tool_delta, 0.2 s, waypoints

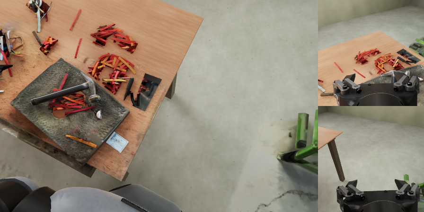R 444 717 -24, 6 58 81, 100 -3 -6, 90. L -463 703 428, 68 57 47, 56 1 -83, 90. Camera 962, 0 94 35, 100 0 0

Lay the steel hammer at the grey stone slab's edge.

L501500505
